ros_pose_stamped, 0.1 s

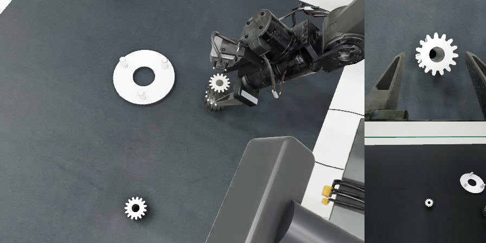R 308 58 78, 57 11 -81, 20 -98 1, 65. Camera 253 363 659, 15 -33 -93, -90 -43 0
pose: {position: {x: 0.3079, y: 0.0578, z: 0.0782}, orientation: {x: -0.947, y: -0.095, z: -0.306, w: 0.026}}
gripper: {position: 0.0651}

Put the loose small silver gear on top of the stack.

pose: {position: {x: 0.3164, y: 0.0732, z: 0.1147}, orientation: {x: -0.940, y: -0.104, z: -0.323, w: 0.032}}
gripper: {position: 0.0662}
